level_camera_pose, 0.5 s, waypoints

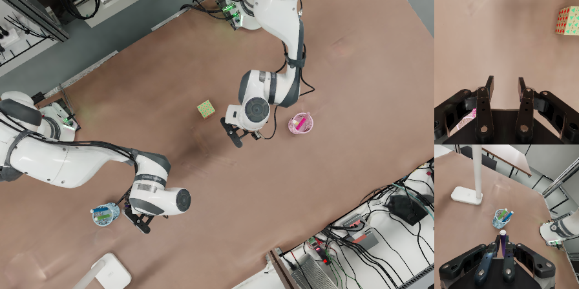R -342 1168 -181, -68 72 -14, -57 -41 71, 15. L 121 1188 129, 4 100 -1, -55 2 83, 39. Camera 1382, 0 100 4, 100 0 0
R415792205432572486443459571015 L530797282504600499445502583039

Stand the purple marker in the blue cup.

R385787189418557494488494599000 L578795274500600500446500584038
